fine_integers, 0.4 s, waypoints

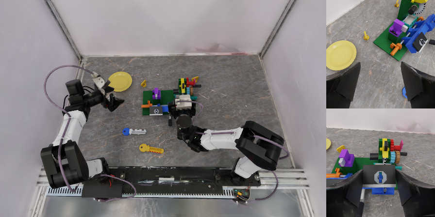R 308 -49 174, 100 4 -4, 5 -100 5, 65. L 340 250 186, 63 -72 -30, -75 -66 -1, 81. Camera -160 0 962, 48 4 -88, 2 -100 -3
30752,-4945,17422,22663,1020,21725,6472,33988,25037,18619,20033,-9169,14736,8094

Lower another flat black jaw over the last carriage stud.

28830,-6290,14381,22538,286,22314,2339,33982,25033,18616,20047,-9148,14728,8148
